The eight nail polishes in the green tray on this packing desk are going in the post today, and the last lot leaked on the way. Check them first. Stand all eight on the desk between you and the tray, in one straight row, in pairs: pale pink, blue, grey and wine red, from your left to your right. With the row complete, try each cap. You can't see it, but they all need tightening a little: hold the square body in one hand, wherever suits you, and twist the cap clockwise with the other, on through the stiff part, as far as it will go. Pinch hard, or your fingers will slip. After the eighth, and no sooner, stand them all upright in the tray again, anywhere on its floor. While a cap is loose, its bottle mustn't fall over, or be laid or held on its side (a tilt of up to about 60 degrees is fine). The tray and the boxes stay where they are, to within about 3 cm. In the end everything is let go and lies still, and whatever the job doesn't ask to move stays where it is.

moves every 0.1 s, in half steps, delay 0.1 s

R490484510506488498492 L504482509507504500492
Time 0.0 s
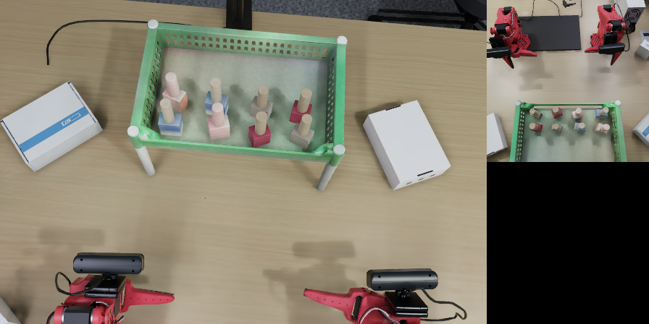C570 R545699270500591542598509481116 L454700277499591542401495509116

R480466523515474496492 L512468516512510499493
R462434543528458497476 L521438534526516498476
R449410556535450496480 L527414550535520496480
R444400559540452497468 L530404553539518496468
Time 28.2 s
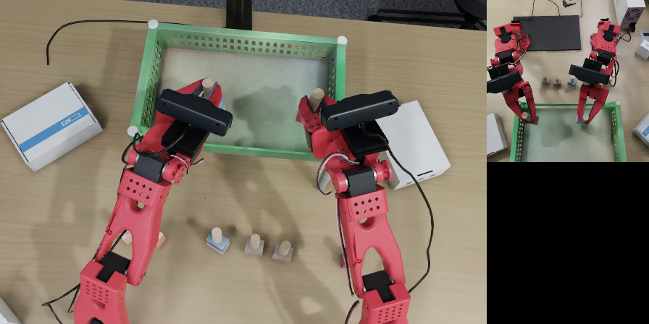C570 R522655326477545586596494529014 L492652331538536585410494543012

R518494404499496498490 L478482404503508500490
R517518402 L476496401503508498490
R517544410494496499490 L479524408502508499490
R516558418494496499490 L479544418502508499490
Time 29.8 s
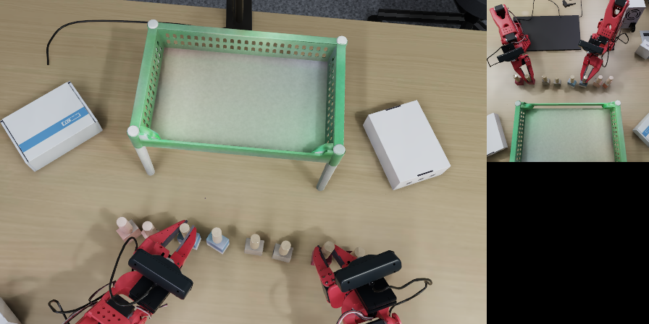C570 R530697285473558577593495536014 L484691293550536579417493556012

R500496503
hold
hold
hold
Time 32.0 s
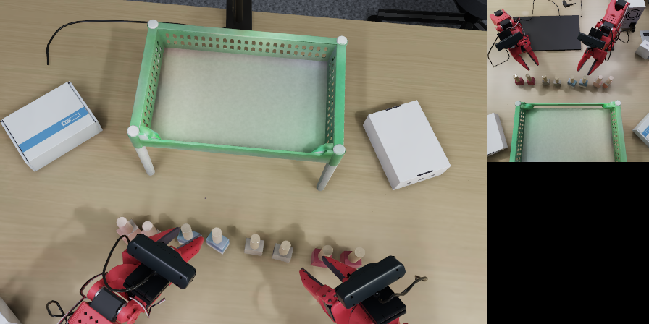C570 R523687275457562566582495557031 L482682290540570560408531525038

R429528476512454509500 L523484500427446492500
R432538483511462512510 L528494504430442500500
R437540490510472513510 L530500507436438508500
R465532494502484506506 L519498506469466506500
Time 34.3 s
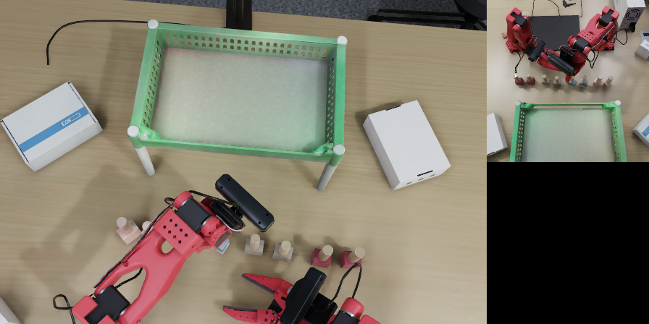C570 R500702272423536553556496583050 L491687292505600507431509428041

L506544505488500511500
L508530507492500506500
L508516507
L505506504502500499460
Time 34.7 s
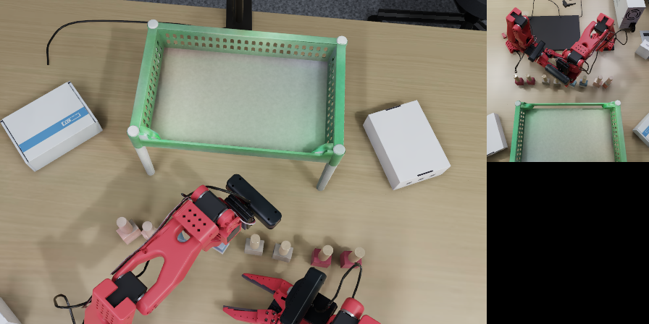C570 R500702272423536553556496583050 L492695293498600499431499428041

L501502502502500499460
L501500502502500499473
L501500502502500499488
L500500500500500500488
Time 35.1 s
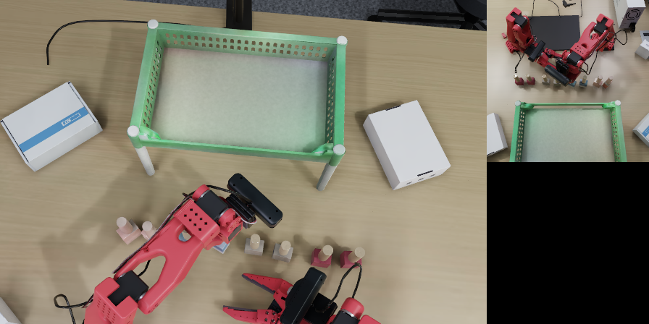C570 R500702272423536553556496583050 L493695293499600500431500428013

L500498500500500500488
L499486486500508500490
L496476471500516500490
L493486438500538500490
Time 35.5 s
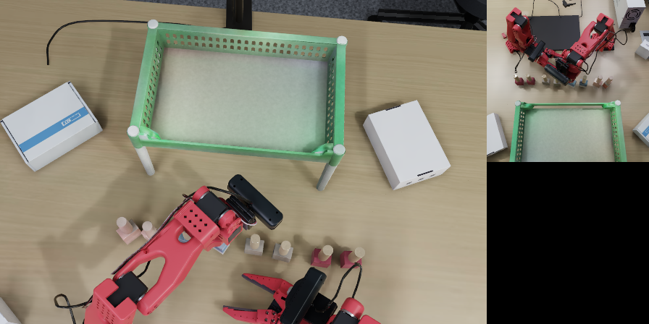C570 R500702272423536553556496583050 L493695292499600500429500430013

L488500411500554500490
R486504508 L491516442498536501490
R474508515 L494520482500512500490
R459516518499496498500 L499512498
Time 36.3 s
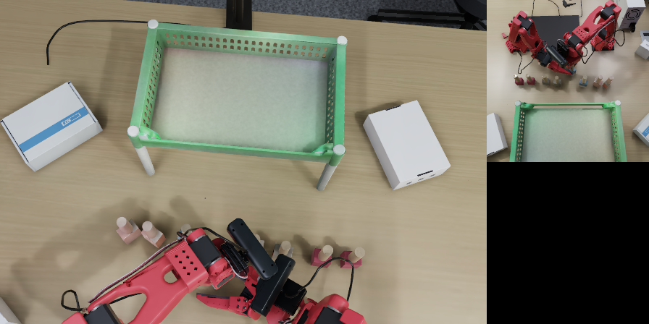C570 R489704277420533550552496585045 L492696279500600502412501452013

R496506495499498498460
R499506496499498498470
R500506497500498497481
R500506497500498497481
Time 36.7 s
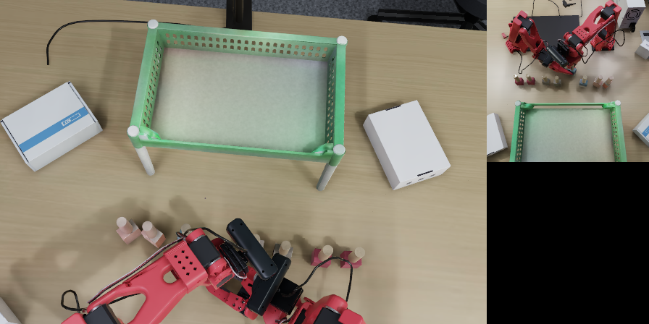C570 R488704277420534550552497586020 L492695279500600502412501452013

R500506497500498497481
R500506497
R500506497
R500504497
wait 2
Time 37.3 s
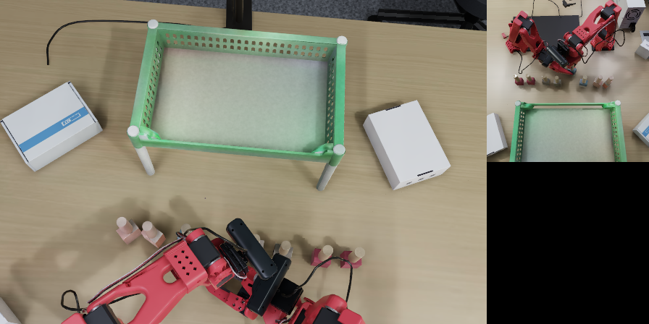C570 R488704277420533550552497586020 L491695279500600502412501452013

L502502499500518500490
L500504497498536501490
L500504497500556500490
L500504497500570500490
L500504497500574500490
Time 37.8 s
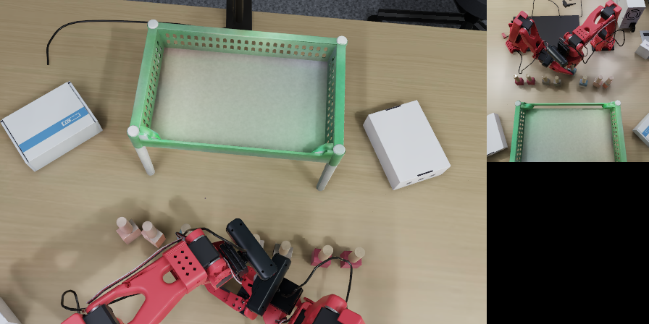C570 R488704277420533550552497586020 L492695278501600502400501492013

L500500500500500500490
L500500500500500500490
L500502500500522500490
L500500500500508500490
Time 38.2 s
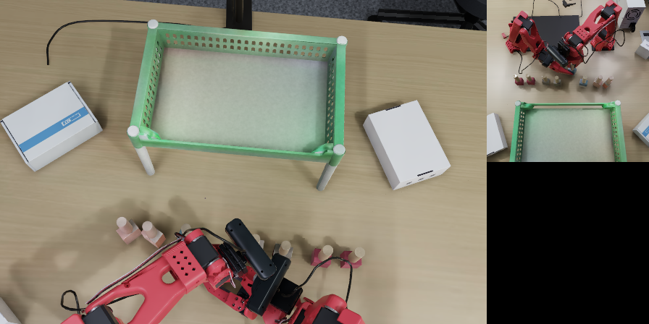C570 R488704277420533550552497586020 L492696278501600502400501504013

hold
hold
L500502500500524500490
L499502498498548501490
L500502497498554501490
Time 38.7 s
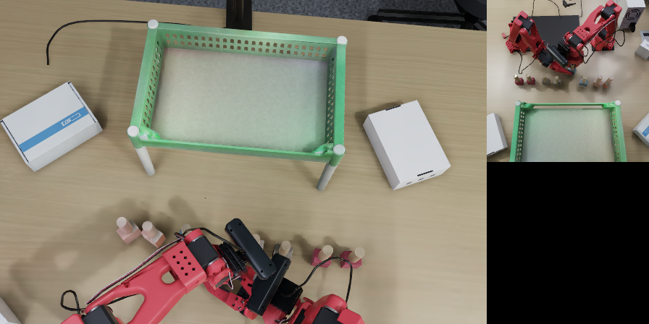C570 R488704277420533550552497586020 L492696278501600502403500523014

L500500497500554500490
R500500500498500501535 L500500497500532500490
R500498500498500501535 L502500499500508500490
R500500500500500500528
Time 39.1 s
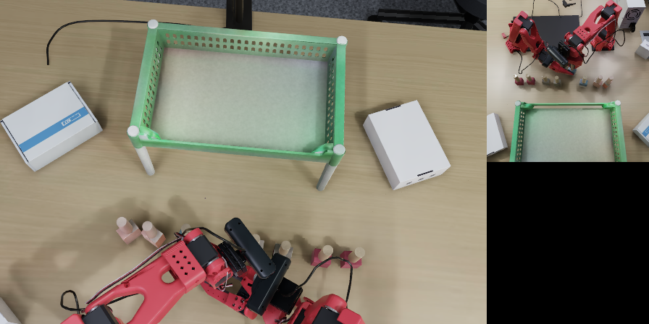C570 R488704277420533550552497585035 L492696277501600502411500545014

R500500500500500500509
hold
hold
hold
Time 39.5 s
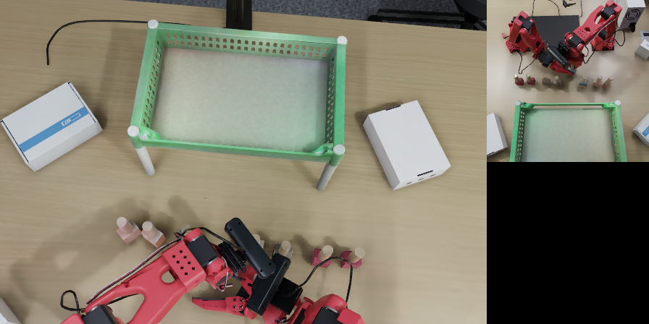C570 R488704277420533550552497585053 L492696277501600502411500546014

hold
R526494501500506500500
R552488499500512500500
R561482492501512502500 L499488506500490500490
R558476487504510505500 L499474508500480500490
R534486495502508503500 L499478526500440500490
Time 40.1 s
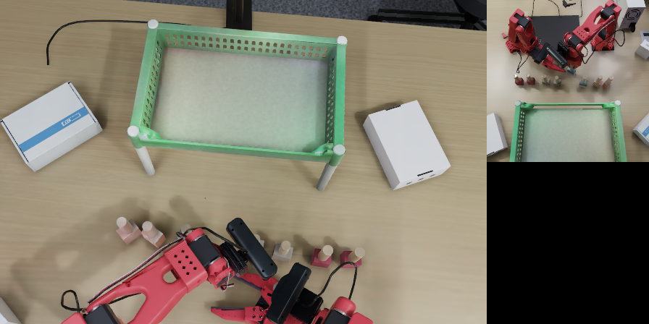C570 R497704272422537551554497584053 L493695277500600501410499544014

R510492507502506503500 L502484543502404499490
R503490510504504505500 L500490547502394499490
R503490510504504505500 L502490546503396498490
R477490512504498505500 L502494549503398498490
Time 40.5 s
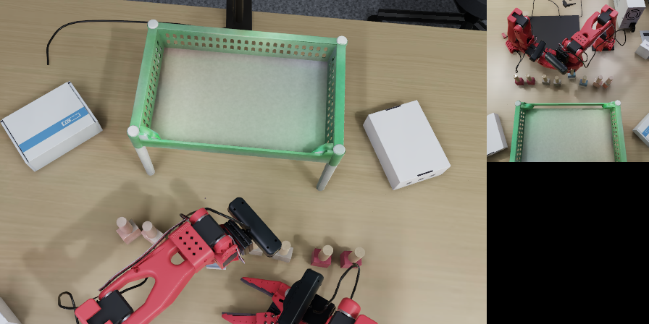C570 R499704271423538551554497584053 L493694287499600501404500470014

R452490513504492505500 L500500547502398499490
R443492510504490505500 L498504531502436499490
R444492512501492504500 L496508515503474498490
R469496508 L496502508503486498490
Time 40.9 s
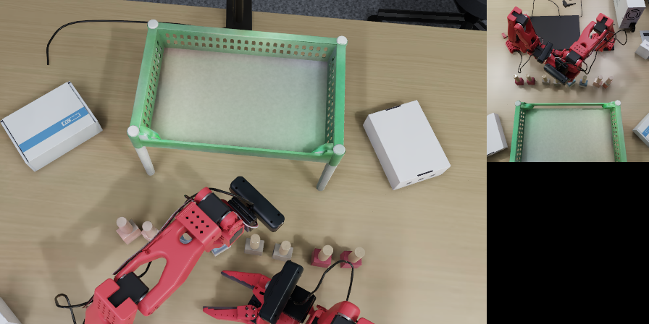C570 R491702274420535548550497586053 L493696292500600501427500432014

R491496504 L495498506502492499490
L494498505
L494498505
L492498503
L492498503
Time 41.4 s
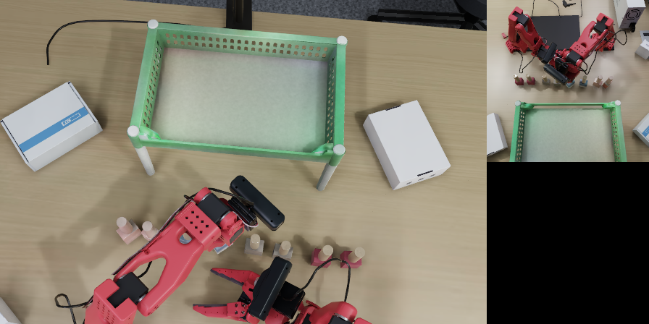C570 R488702274419535547549497587053 L493696293501600502429502430014

L496498501
L498498501
hold
hold
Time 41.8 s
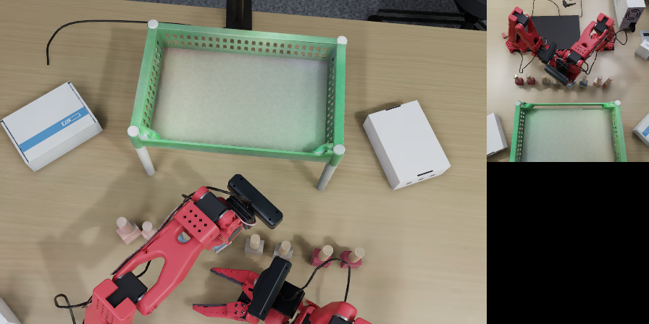C570 R488702274419535547549497587053 L493696293501600502430502428014

L500500500500500500529
L500500500500500500529
L500498500500500500523
L501498502500500500506
hold
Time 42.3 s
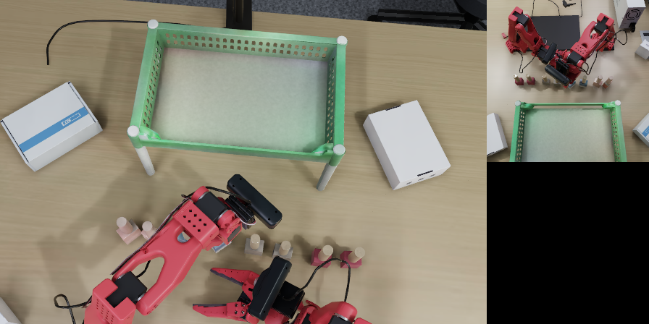C570 R488702274419535547549497587053 L493696293500600501430501428041

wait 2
L494486495
L489472488
L489452488510500490500
L493438490520500483500
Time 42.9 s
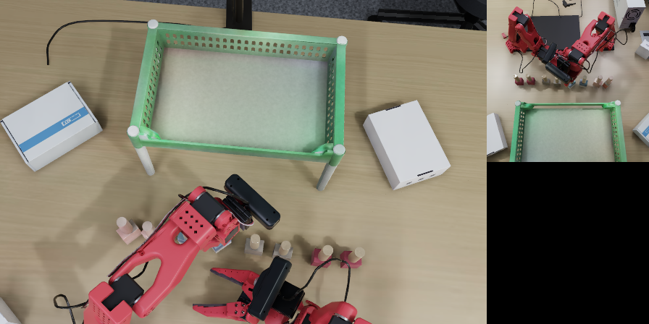C570 R488702274419535547549497587053 L491690292503600504430505428041

L474458499512490489500
L454484505503482498500
L445498506497476502500
L449502506495476504500
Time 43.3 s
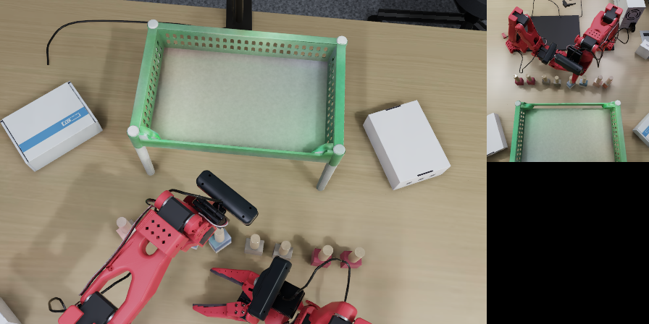C570 R488702274419535547549497587053 L483685293507599511440513421041

L470502503497486502500
L493498498
hold
hold
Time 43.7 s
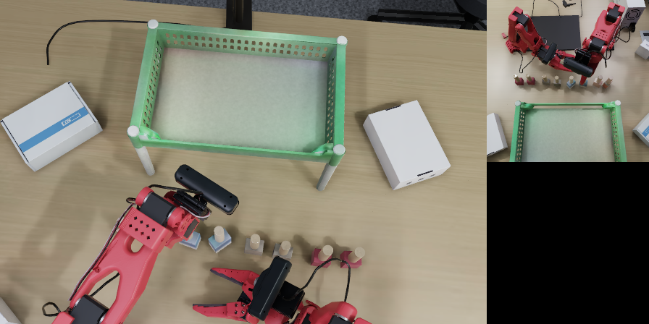C570 R488702274419535547549497587053 L479685294505599510445511417041

hold
hold
hold
hold
hold
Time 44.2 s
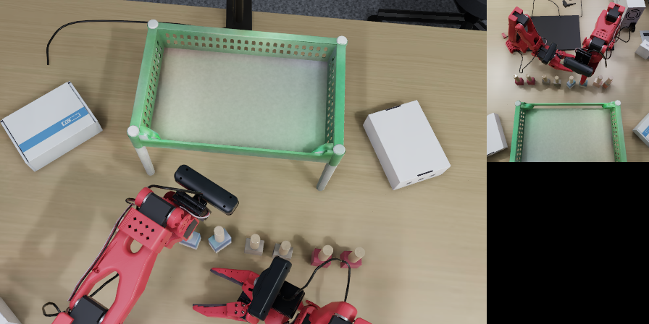C570 R488702274419535547549497587053 L479685294505599510445511417041

L500518500494500505500
L500534500489500506500
L504546505488502507500
L507550510489502506500
L507536510
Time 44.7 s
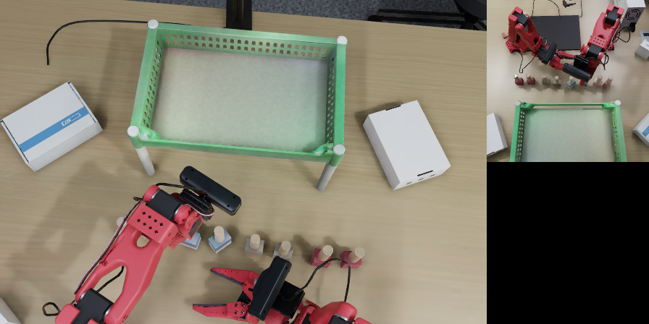C570 R488702274419535547549497587053 L480693294500600502445502416041

L506520508
L505510506502500499460
L504504505502500499460
L502504503502500499472
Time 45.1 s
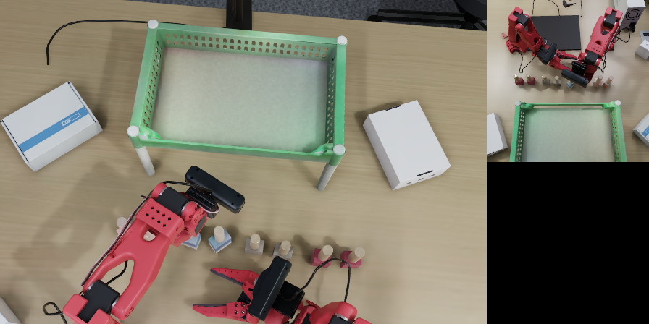C570 R488702274419535547549497587053 L480695295500600501445501416013

L502504503502502499488
L502502503500502500488
L502502503500500500488
L502492486500510500490
L502480469500522500490
L495488436500544500490
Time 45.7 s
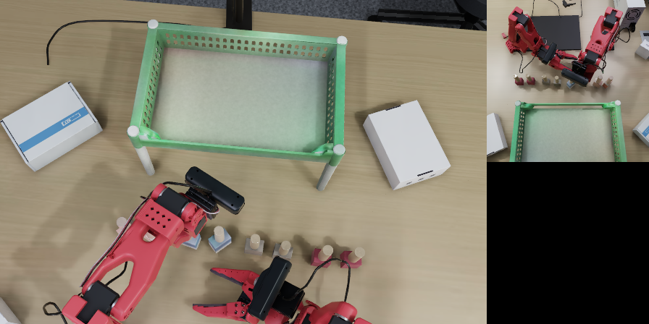C570 R488702274419535547549497587053 L480695293499600501443500418013

L491498412500560500490
R488504507 L494514442498538501490
R474508515 L500518483502514499490
R456512518501496502496 L502510499503506498490
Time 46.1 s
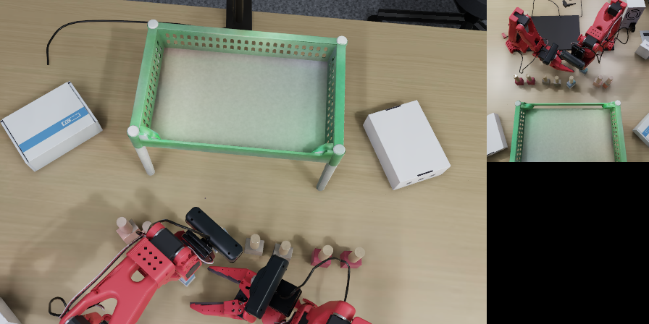C570 R485703276419535547549497587053 L480695281500600503422502438013

R443514518 L499506496
R455508506501494502490 L499506496
R471502494501492502492 L499504496
R487502492500496500460 L499504496
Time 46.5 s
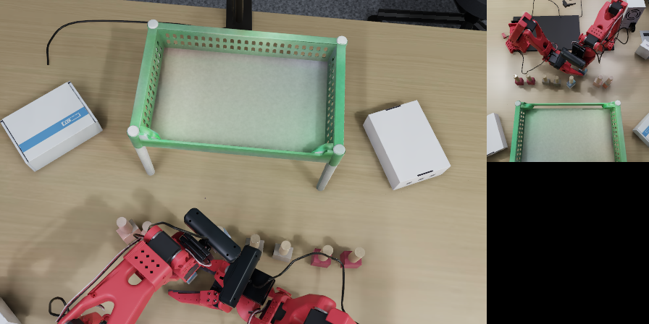C570 R477705278418534545547497588045 L480695281501600503421503438013

R495500494500496500460 L499506496
R495500494500498500470 L498504497
R495500494500498500481 L498504497
R498502494502498499481 L498504497
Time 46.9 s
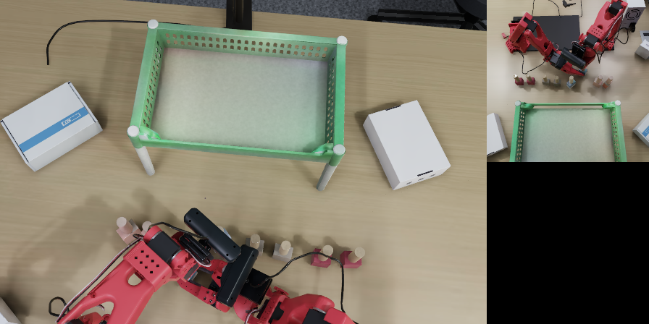C570 R477705278417534545547497588020 L480695281502600504421504439013

R496502495502498499481 L498504497
R496500495 L498504497
R496500495 L498504497
R498502497 L498504497
L499504496
L498504497
L498504497
L498504497
L498504497
L499504496498518501490
L499506496497536502490
L501506494497556502490
L501506494498572501490
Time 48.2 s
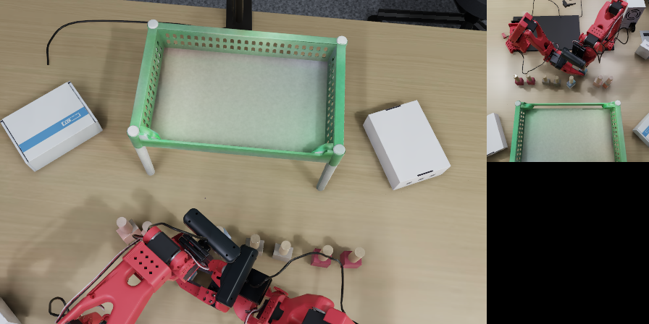C570 R477705278417534545546497588020 L480695281502600504410504456013

L500508493500574503490
L498508494498574504490
L500500500500500500490
L500500500500500500490
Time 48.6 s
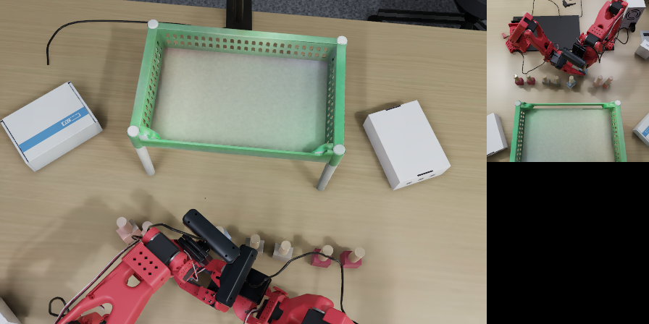C570 R476705278417534545546497589020 L481695280502600505400502497013

L499500498498520501490
L499500498498508501490
hold
hold
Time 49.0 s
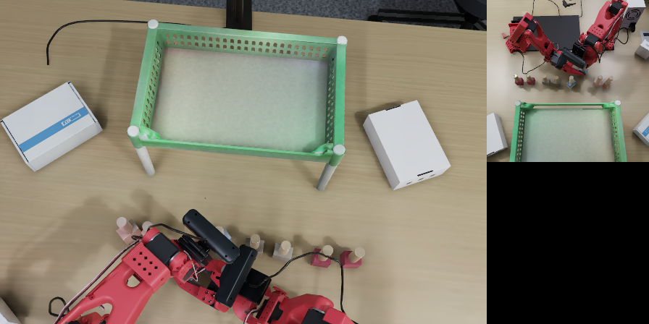C570 R476705278417534545546497589020 L481695280502600505400502503013

L499500498500524500490
L499500498500548503490
L499500498500556503490
L499500498501556502490
R500498500500500500535 L499500498500530500490
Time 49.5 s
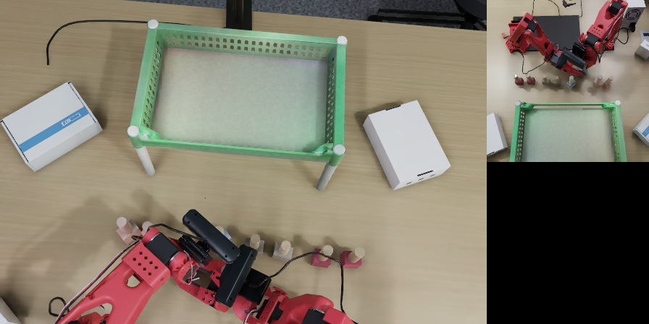C570 R476705278417534545546497589020 L481695279502600505409500542014

R500498500500500500535
R500500500500500500528
R500498500500500500509
hold
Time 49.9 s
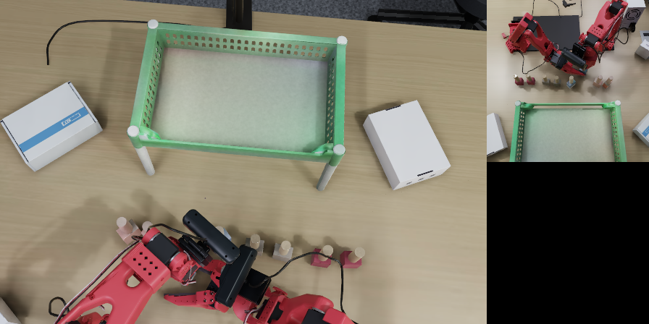C570 R476705278417534545546497589052 L481695279502600505410500545014

hold
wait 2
R527496502500506500500
R552490503500510500500
R562486496500510500500 L500488503500490500490
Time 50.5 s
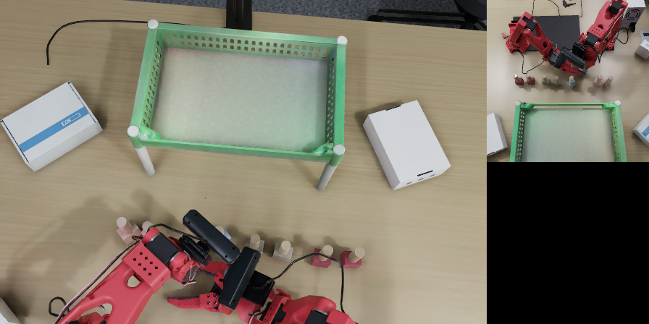C570 R479705276418536544546497589053 L481695279502600505411500545014

R561480492501510502500 L499476506500480500490
R540490500501508502500 L500480520500446500490
R514498509501506502500 L505484536503418498490
R505494514502506503500 L503490540503410498490
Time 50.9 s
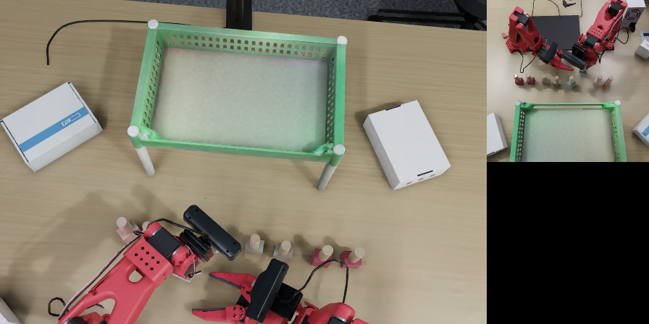C570 R488703273419537545547497588053 L481694281500600502402499520014

R505494514502506503500 L504490539503412498490
R505496514502506503500 L504490539503412498490
R505496514502506503500 L504488539503410498490
R473496508501498502500 L504494539503412498490
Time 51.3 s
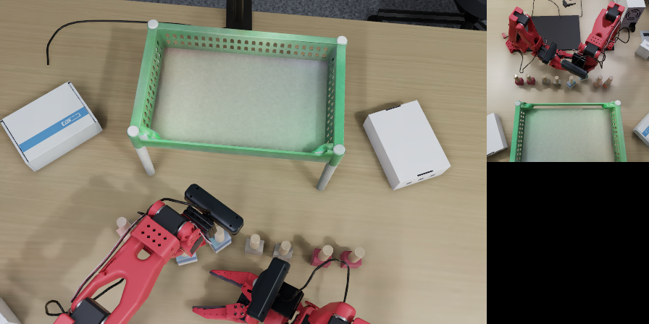C570 R488703274419535546549497587053 L480694290499600500415499447014

R443500508500492500500 L504498539505414496490
R434498509501490502500 L500502527505446496490
R433500508500490500500 L499506516505478496490
R462500506 L500504510503488498490
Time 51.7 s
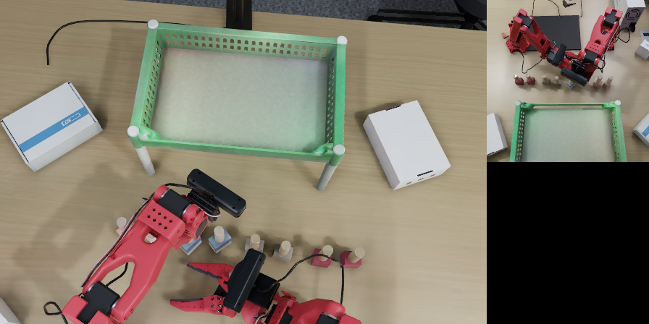C570 R476702277417535543544497590053 L480695294500600501442501419014

R490498500 L500500507502494499490
L499500506
L499500506
L498500504
L498500504
L500500503
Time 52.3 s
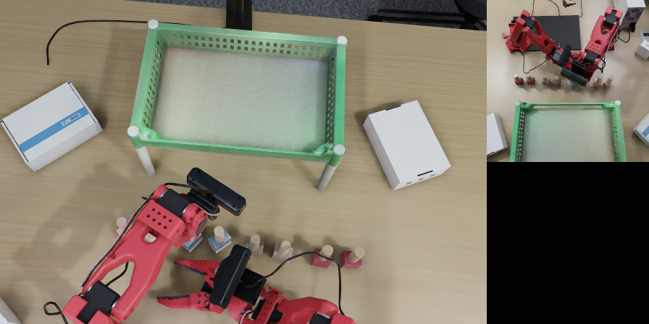C570 R474702277416534542544497590053 L481695294500600502443501418014

hold
hold
hold
L500500503500500500529
L501500502500500500529
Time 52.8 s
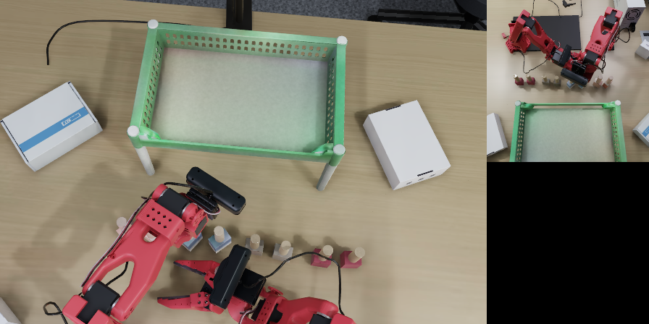C570 R474702277416534542544497590053 L480695295500600502444501417016

L500498500502500499523
L501492502503500498506
L502496499
L502496499
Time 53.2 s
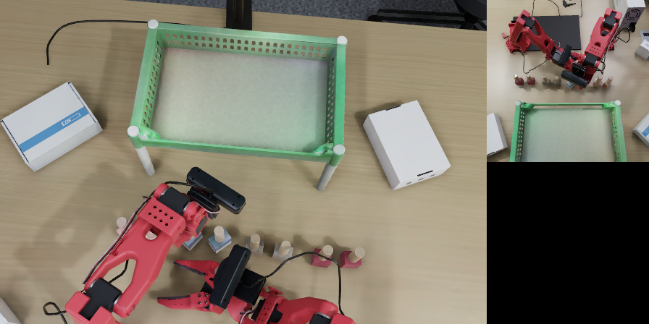C570 R474702277416534542544497590053 L480697295499600500444499417041

hold
L497484492
L492472486
L492454486506500495500
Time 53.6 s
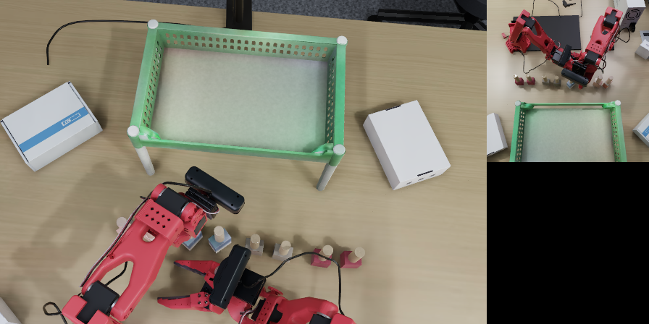C570 R474702277416534542544497590053 L480694294500600502444502417041

L494442489514502492500
L469460496511486494500
L445482504506472498500
L434500505497464502500
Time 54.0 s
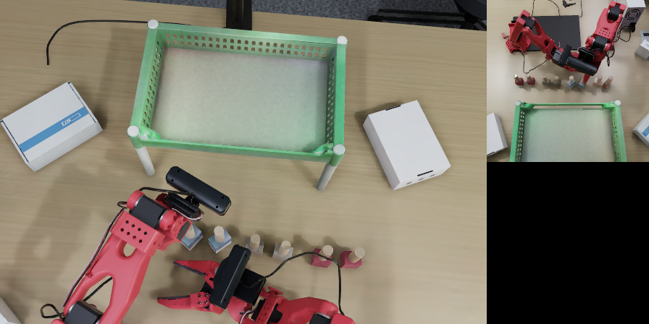C570 R474702277416534542544497590053 L475684293505599511451512414041

L436510501491464504500
L463508498492480503500
L490502497
hold
